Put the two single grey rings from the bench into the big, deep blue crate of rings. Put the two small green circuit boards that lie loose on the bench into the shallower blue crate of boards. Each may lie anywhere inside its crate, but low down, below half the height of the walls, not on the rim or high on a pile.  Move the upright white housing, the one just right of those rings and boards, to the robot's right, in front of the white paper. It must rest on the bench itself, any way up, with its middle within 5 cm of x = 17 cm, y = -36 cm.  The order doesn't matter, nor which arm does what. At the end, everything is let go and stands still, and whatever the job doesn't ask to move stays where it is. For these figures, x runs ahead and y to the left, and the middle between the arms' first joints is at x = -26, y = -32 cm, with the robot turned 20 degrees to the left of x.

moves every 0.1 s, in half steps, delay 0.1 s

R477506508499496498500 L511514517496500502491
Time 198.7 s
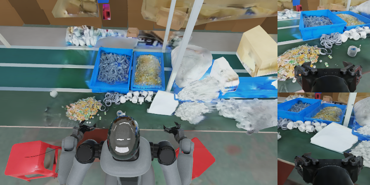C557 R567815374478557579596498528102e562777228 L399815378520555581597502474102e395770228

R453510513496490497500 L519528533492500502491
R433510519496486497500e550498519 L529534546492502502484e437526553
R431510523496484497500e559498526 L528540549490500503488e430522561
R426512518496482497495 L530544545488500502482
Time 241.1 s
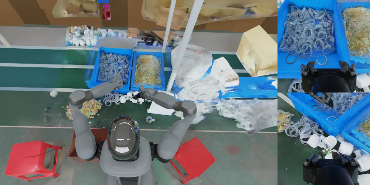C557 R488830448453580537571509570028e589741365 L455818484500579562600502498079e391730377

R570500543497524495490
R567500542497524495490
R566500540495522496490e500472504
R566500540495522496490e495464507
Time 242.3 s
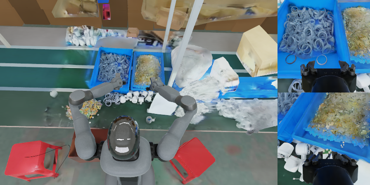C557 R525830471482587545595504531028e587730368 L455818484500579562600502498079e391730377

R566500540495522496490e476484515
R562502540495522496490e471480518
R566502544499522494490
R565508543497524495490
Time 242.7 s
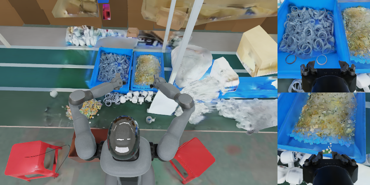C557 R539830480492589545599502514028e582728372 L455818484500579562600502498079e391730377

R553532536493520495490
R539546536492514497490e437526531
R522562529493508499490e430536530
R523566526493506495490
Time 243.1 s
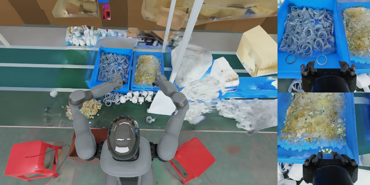C557 R546835486498591542600501503028e574732375 L455818484500579562600502498079e391730377

R514568518494506497490
R514558518497504495490
R515550512
R516544510e440542506
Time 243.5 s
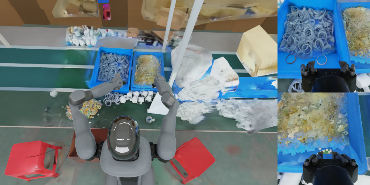C557 R547849490500592538600501499028e557739381 L455818484500579562600502498079e391730377

R510524506498500496516e459524503
R515508503499498494516
R511500503499498498514
R507500501499500498505
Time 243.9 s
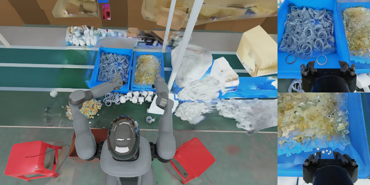C557 R548853491500592538600500499040e549743381 L455818484500579562600502498079e391730377

hold
hold
hold
R500480496
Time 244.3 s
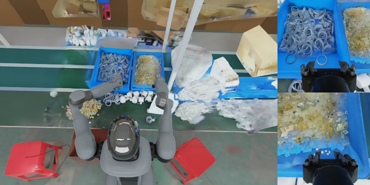C557 R549853491501592538600499499043e549742382 L455818484500579562600502498079e391730377

R500460491
R502432486e562416497
R500422475e578412489
R482420466499500507523
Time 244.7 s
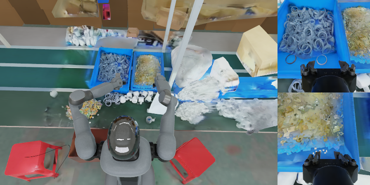C557 R551844489504592538600496499043e555731382 L455818484500579562600502498079e391730377

R482422457500498504523
R489436454499498503530
R494442458498498501518e555446471
R494470476498500501511e536478483
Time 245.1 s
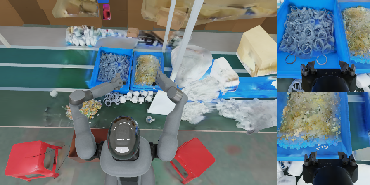C557 R550829482502592538600498499072e566715378 L455818484500579562600502498079e391730377

R491490491
R495502496
hold
hold
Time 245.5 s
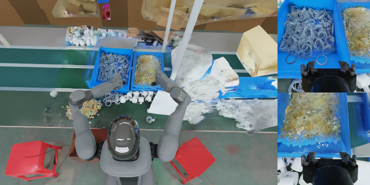C557 R549827479502593537600499499079e570713376 L455818484500579562600502498079e391730377

hold
hold
hold
hold
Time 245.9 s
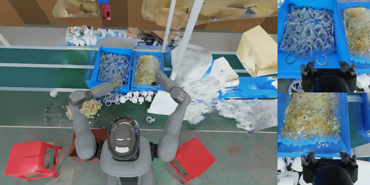C557 R548827479501593537600499499079e570713376 L455818484500579562600502498079e391730377

hold
hold
hold
hold
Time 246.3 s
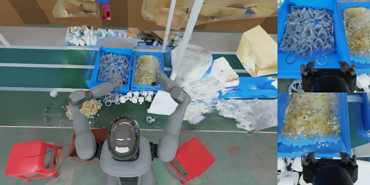C557 R549827479501593538600499499079e570713376 L455818484500579562600502498079e391730377

hold
hold
hold
hold
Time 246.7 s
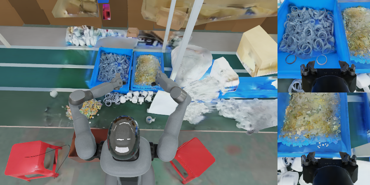C557 R549827479501593538600499499079e570713376 L455818484500579562600502498079e391730377

done
